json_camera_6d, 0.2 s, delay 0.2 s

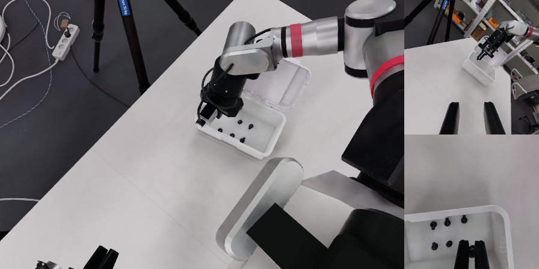R 46 -67 874, -16 53 83, -83 -53 19, 6. L -200 254 620, 36 -75 56, 78 -8 -62, 28. Camera 940, 0 -31 -95
{"right": {"position": [0.046, -0.067, 0.874], "rotation": [-0.541, 0.658, -0.523, -0.826, -0.532, 0.185], "gripper": 0.006}, "left": {"position": [-0.200, 0.254, 0.620], "rotation": [-0.508, -0.657, -0.558, 0.783, -0.081, -0.617], "gripper": 0.028}}

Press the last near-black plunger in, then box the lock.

{"right": {"position": [0.082, -0.086, 0.886], "rotation": [-0.468, 0.735, -0.490, -0.876, -0.461, 0.146], "gripper": 0.000}, "left": {"position": [-0.200, 0.254, 0.620], "rotation": [-0.507, -0.657, -0.558, 0.783, -0.081, -0.616], "gripper": 0.028}}
